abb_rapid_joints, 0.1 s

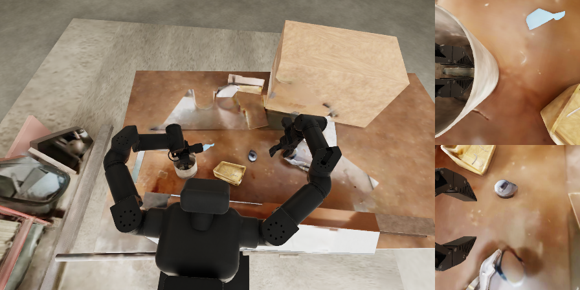R joints -99 -50 105 -58 -112 80 -2, 495 -374 130, -2 16 -99, 14 -98 -16, 73. L joints -98 35 -118 -99 74 64 -14, 420 157 26, 0 0 -100, -95 -31 -1, 20. Camera -150 -45 1297, 51 2 -86, 8 -100 2
T_ROB_R: MoveAbsJ [-99.1,-50.1,104.8,-58.2,-111.8,80.1,-2.2], vmax, fine, tool0;
T_ROB_R: g_MoveTo 72.6;
T_ROB_L: MoveAbsJ [-98.4,34.6,-117.7,-99.1,74.0,63.6,-14.2], vmax, fine, tool0;
T_ROB_L: g_MoveTo 19.6;

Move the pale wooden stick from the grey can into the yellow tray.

T_ROB_R: g_MoveTo 73.9;
T_ROB_L: MoveAbsJ [-99.0,34.8,-117.5,-99.6,74.3,64.1,-14.3], vmax, fine, tool0;
T_ROB_L: g_MoveTo 0.0;
